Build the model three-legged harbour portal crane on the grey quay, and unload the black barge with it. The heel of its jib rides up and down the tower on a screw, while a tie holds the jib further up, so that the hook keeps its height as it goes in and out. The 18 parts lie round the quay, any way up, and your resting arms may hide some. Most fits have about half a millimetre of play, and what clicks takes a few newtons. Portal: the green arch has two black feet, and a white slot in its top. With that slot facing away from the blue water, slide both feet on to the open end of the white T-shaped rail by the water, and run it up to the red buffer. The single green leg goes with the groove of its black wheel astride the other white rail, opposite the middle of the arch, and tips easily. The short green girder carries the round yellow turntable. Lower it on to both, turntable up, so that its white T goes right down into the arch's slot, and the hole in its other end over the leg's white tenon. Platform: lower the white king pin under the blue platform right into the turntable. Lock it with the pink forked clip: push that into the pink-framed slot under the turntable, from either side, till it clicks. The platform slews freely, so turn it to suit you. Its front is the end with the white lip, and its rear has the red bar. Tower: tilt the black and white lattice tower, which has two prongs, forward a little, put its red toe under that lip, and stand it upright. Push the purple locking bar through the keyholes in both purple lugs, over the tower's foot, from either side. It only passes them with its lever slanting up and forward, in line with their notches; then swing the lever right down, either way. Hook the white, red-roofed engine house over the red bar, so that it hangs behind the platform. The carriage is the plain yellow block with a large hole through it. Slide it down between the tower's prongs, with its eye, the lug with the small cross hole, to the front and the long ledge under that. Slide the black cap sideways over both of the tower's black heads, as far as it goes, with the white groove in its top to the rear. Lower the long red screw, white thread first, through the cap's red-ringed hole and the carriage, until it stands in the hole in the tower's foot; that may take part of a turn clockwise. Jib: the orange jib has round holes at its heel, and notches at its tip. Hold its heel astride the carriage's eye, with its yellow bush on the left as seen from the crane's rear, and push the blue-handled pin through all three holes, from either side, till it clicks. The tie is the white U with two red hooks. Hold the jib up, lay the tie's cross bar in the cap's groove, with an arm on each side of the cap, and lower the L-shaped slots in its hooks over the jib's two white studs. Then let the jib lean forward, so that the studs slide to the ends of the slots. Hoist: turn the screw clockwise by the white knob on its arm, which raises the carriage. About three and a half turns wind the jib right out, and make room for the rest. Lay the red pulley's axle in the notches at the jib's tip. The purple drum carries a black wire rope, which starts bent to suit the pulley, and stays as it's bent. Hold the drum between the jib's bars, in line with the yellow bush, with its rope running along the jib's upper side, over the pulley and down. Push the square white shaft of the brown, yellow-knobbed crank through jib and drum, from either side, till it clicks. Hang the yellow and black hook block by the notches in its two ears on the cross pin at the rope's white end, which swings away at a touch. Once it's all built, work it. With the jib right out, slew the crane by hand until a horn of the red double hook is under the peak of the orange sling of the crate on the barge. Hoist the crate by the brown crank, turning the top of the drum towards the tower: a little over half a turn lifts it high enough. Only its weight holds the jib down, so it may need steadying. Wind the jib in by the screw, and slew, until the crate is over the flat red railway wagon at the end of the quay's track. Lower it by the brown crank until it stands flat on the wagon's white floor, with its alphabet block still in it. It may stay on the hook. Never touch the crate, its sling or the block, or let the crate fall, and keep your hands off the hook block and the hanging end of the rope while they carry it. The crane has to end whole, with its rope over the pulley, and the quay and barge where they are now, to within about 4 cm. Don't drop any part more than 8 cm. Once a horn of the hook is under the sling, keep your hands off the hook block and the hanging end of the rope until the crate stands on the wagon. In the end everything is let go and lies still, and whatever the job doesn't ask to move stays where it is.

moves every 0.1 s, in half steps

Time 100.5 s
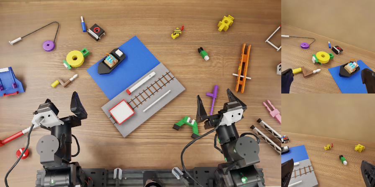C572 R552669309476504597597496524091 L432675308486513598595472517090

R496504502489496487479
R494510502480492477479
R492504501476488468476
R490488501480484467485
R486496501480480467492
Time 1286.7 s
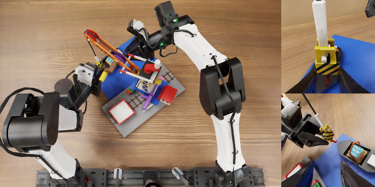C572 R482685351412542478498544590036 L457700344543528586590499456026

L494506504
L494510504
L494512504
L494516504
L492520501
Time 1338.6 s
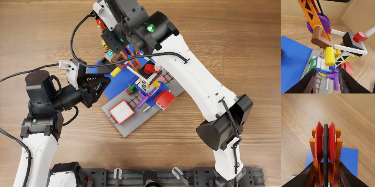C572 R473650350451576544566499575027 L470661319576531557564451441027

hold
R500500500500500500514
R500500500500500500511
R500500500500500500505
hold
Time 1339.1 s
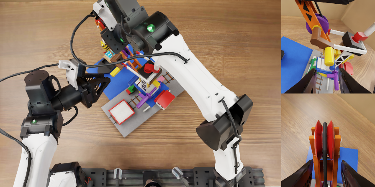C572 R473650350451576544566499575038 L470661319576530558564451441027

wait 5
R507490492
R513480487
R526458474
R541436463502500502500
R542410473515500519500
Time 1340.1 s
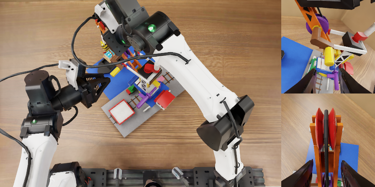C572 R475649348453577543566499575038 L470661319576530558564451441027

R543394483526502534500
R551410484527502538506
R554440476524500536506
R555468466520496533506
R557480456520496531500
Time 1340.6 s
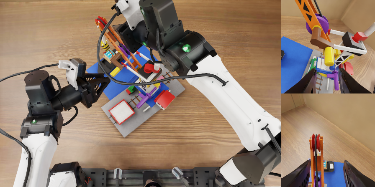C572 R484633348437549560568498573045 L470661319576530558564451441027

R562484444522494532505
R563484436524494532500
R565494428524492530500
R565504424522492528500
R548514439513492519500
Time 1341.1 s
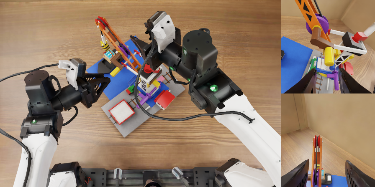C572 R497629337428519567567495574049 L470661319576530558564451441027

R544524439511494515500
R545530435513494517500
R551536431513494515500
R549544435509496513510
R545556437505496510510
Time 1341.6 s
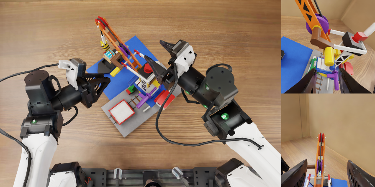C572 R506634326426501567567492574056 L470661319576530558564451441027

R544568439503496508505
R531552458500496506500
R527558462496498504505
R527566462494498502505
R531578458492500501500
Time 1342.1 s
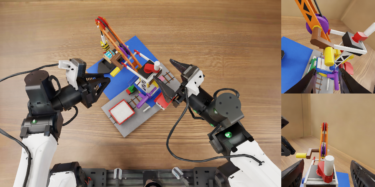C572 R513645317426498567567492574063 L470661319576530558564451441027

R522560467494500502500
R512554479490498499500
R507552488488498497500
R505554490486496497500
R505552490486496497500
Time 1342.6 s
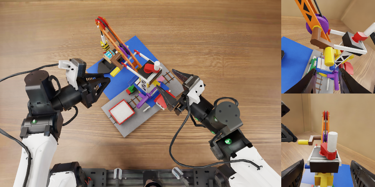C572 R514653315426501567567494574063 L470661319576530558564451441027

R503548490486496497500
R503542490488496499500
R503540492490498499500
R503540492490498499500
R503540492488498497500
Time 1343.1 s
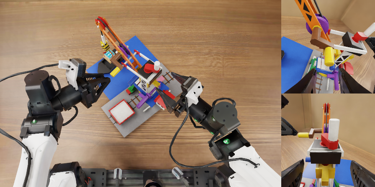C572 R514658315425505566566496575063 L470661319576530558564451441027

R503538490488498497500
R503532490490498499500
R503532490490498499500
R503528490492498499500
R503522492492498499500
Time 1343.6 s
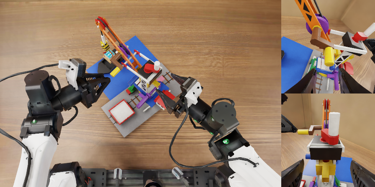C572 R514660314425507566566497575063 L470661319576530558564451441027

R503522492492498499500
R503514492
R502512494
R502504496
hold
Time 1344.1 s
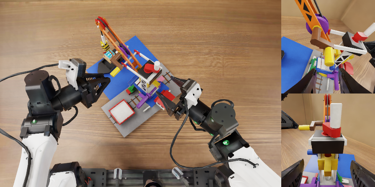C572 R515662313425508565566499575063 L470661319576530558564451441027

hold
hold
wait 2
R491504507
R481508515502500502500
R475510520
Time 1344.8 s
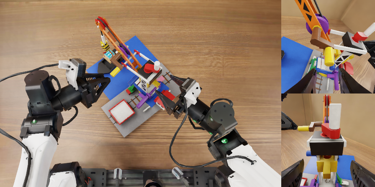C572 R514663315425507565565499576063 L470661319576530558564451441027

R473514520
R479506515
R481496515
R481486517506502502500
R479482519506502502500
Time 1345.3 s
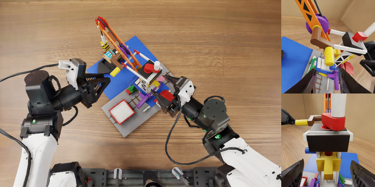C572 R511667317424510564565500576063 L470661319576530558564451441027

R479478521506502502500
R479474521508502505500
R479474521508502505500
R481478517506502502500
R485476513506502502500
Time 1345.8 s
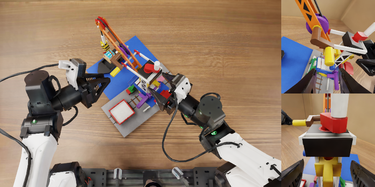C572 R509668319424510564565500576063 L470661319576530558564451441027

R487474511508502505500
R489476509506502504500
R489478509506502502500
R489478507506502502500
R491484507
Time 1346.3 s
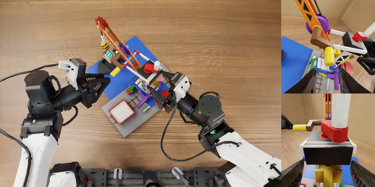C572 R507665319424508565565500576063 L470661319576530558564451441027

R496492506
R498494504
R500496502
R498496500
hold
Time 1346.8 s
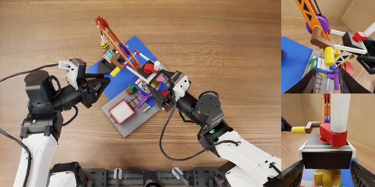C572 R507665320425507566566499575063 L470661319576530558564451441027

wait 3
R500500498500500500495
R500500500500500500495
R500500500500500500490
R500500500500500500490
R500500500500498500490
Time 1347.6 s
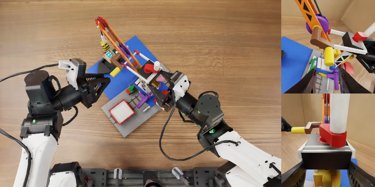C572 R507665320425507566566499575054 L470661319576530558564451441027

R500500498500498500490
R500500498500498500495
R500500500500500500495
R500500500500500500495
R500500500500500500505
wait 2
L501480508511498511500
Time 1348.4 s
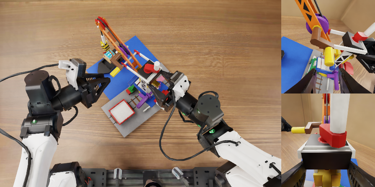C572 R507665320425507566566499575054 L470661319576530558565452441027

L503460514525496520500
L502438522538496529500
L506418526546496535500
L528418528538502537500
L550428524528508536500
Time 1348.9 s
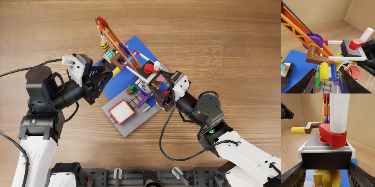C572 R507665320425507566566499575054 L474652321572532562569474432027

L552442524520508531500
L559458520514510529500
L565468513508512529500
L570470509506512526500
L549472511507508521500
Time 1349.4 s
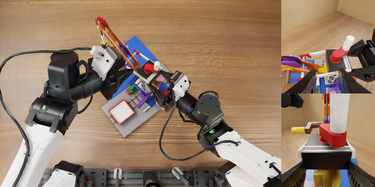C572 R507665320425507566566499575054 L488647321574542553563488423027

L539474509507506519500
L536478505507506517500
L536476503507506515500
L530478504507504513500
L526480506507504513500
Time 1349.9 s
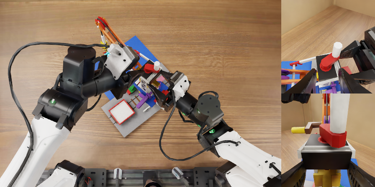C572 R507665320425507566566499575054 L495645320573548549559494419027

L522482506505504510500
L522482506505504508500
L520482503505502508500
L520482501504502506500
L520480503504502506500
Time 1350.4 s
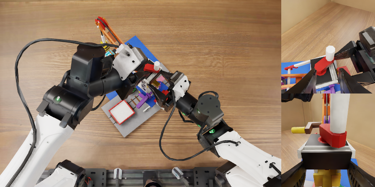C572 R507665320425507566566499575054 L499645319572551547556496418027

L514482507504502504500
L510484507504500504500
L506484506
L506484506
L506482506
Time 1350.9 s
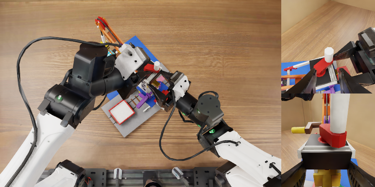C572 R507665320425507566566499575054 L500645319571552547556497417027

L508484507
L506488506
L502494504
hold
hold
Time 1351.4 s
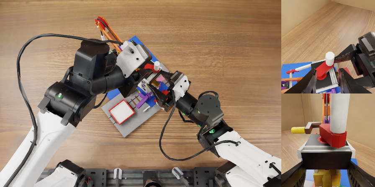C572 R507665320425507566566499575054 L500643320571552548556499417027

hold
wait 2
L514508505502502498500
L525514510
L521516510
L515524509500500500500
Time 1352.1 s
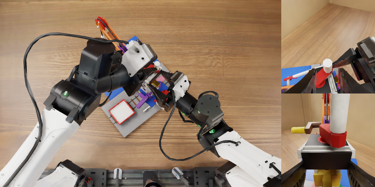C572 R507665320425507566566499575054 L504643321572550548555501416027

L515524511
L512526507
L508534505494498502500
L508534505494498502500
L506532502494498502500
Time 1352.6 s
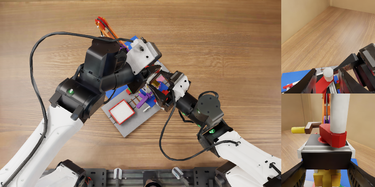C572 R507665320425507566566499575054 L506643323573548549554503416027

L506534504492498501500
L508534507492498499500
L506530504494498500500
L508532503492498499500
L508532503492498499500
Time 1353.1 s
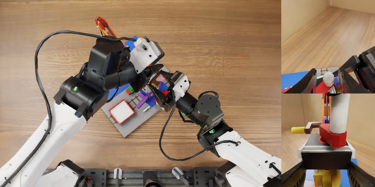C572 R507665320425507566566499575054 L508644324573548548554503416027

L506534502492498501500
L502530500492498501500
L498526498494496502500
L498524498494498500500
L498524498494498500500
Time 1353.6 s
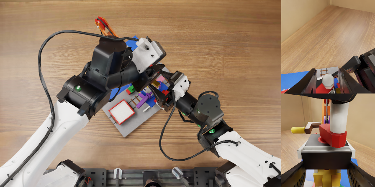C572 R507665320425507566566499575054 L509645324573549548554502416027

L498524498494498500500
L498522498
L498514498
L498506500
hold
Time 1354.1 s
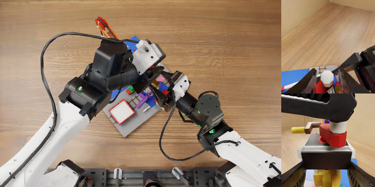C572 R507665320425507566566499575054 L509648324572550547555500416027

hold
hold
L498498500500500500495
L500498500500500500495
L500498500500500500494
L500498500500500500494
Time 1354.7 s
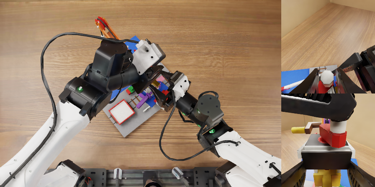C572 R507665320425507566566499575054 L509648324572550547555500416019

L500498500500500500494
L500498500500500500494
L500498500500500500494
L500498500500500500495
L500498500500500500495
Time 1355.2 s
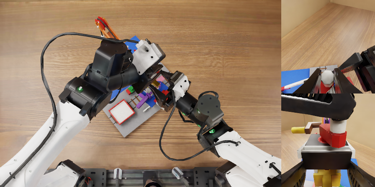C572 R507665320425507566566499575054 L509648324572550548555500417015

L500498500500500500507
hold
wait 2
L500498506
L501500512500498500500
L503498520
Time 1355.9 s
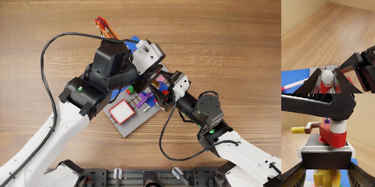C572 R507665320425507566566499575054 L509648324572550548555500417015

L504498528
L497498536
L491498537
L484498533
L480498529
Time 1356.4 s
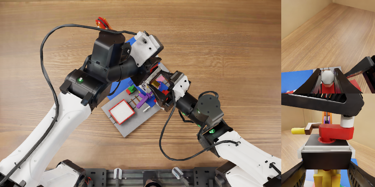C572 R507665320425507566566499575054 L507648330572550548556499417015

L484498521
L485498515
L485498511
L483498511
L485498509
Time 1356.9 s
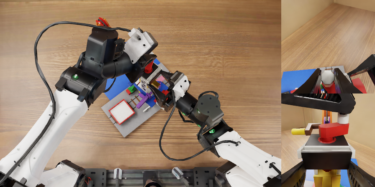C572 R507665320425507566566499575054 L504648332572550548556499417015

L488498505
L486498503
L488498503
L490498503
L492498501
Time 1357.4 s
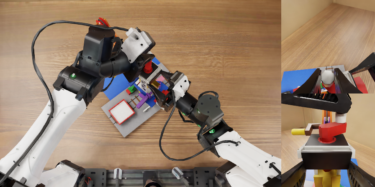C572 R507665320425507566566499575054 L503648332573550547555499417015

L494498502
L494498502
L494498502
L494498502
L494498502
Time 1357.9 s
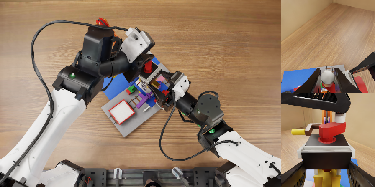C572 R507665320425507566566499575054 L503648332572550547555499417015

L496498502
hold
hold
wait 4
L498498502
L496498502
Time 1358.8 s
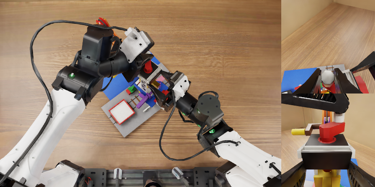C572 R507665320425507566566499575054 L502648332572550547555499417015

L488500499
L480500497
L475500490
L473500482
L476502474
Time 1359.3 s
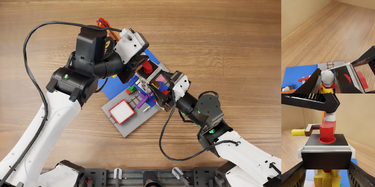C572 R507665320425507566566499575054 L498648330572551547556499417015

L480500469
L490502465
L497502464
L507502462
L513502463
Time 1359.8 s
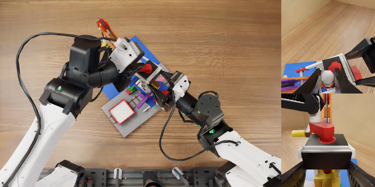C572 R507665320425507566566499575054 L496648325571551548556500417015

L520500465
L528500468
L536502472
L542500475498506496500
L545502481498506496500
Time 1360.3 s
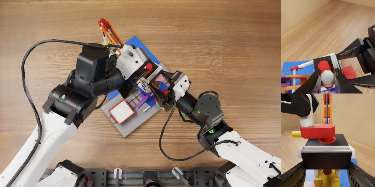C572 R507665320425507566566500575054 L500648320570552549557501418015

L545502489500506496500
L538500499500504494500
L532500504
L530500508
L529500512
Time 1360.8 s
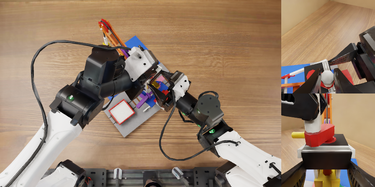C572 R507665320425507566566499575054 L505648320571551548555501417015

L525500510
L521500512
L517500513
L517500513
L515500511
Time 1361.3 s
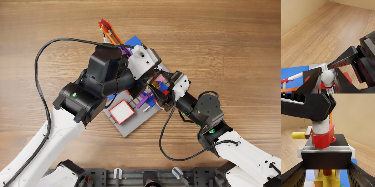C572 R507665320425507566566499575054 L506648321572551547555500416015

L513500509
L513500509
L513500509
L510500507
L504500502
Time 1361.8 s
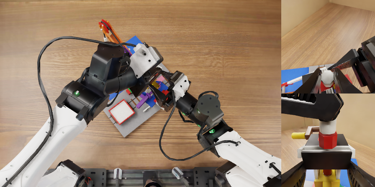C572 R507665320425507566566499575054 L508648322572550547555500416015

hold
hold
hold
L506500504
L508500507
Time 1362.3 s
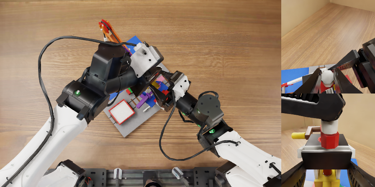C572 R507665320425507566566499575054 L508648322572550548555500417015

L509500515
L509498519
L504498524
L500498528
L496498526
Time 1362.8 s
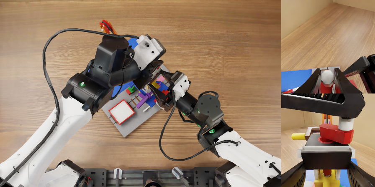C572 R507665320425507566566499575054 L509648328570551550558500418015

L490498523
L487498517500508498500
L483498515500508500500
L475498512502508500500
L469498510502506500500
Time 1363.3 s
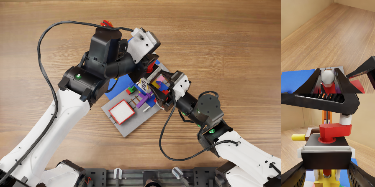C572 R507665320425507566566500575054 L505648332572551548557498418015

L464498503
L462498497
L461498489
L459500481
L460500473
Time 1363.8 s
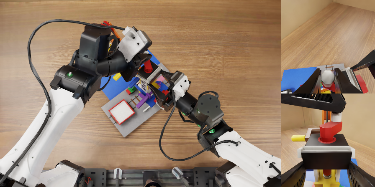C572 R507665320425507566566499575054 L501648332573550547555498417015

L466500470
L472500470
L480500469
L486500467
L490500465
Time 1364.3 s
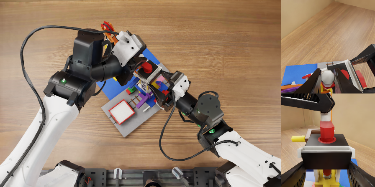C572 R507665320425507566566499575054 L497648329572551548557498418015

L492500467
L494500468
L496500470
L496500472
L498500474
